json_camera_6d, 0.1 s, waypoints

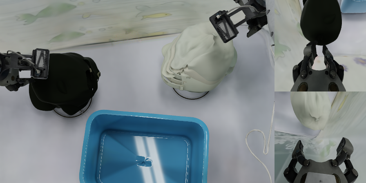R 246 -193 1018, -23 16 96, -53 -85 1, 120. L -280 -42 1060, 38 8 92, -3 100 -7, 16. Camera 1269, 0 -26 -96
{"right": {"position": [0.246, -0.193, 1.018], "rotation": [-0.815, 0.506, -0.283, -0.530, -0.848, 0.013], "gripper": 0.120}, "left": {"position": [-0.280, -0.042, 1.060], "rotation": [0.923, 0.002, -0.384, -0.033, 0.997, -0.072], "gripper": 0.016}}

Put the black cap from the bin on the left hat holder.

{"right": {"position": [0.247, -0.192, 1.018], "rotation": [-0.815, 0.507, -0.281, -0.531, -0.847, 0.009], "gripper": 0.121}, "left": {"position": [-0.275, -0.041, 1.073], "rotation": [0.920, -0.006, -0.392, -0.029, 0.996, -0.082], "gripper": 0.000}}
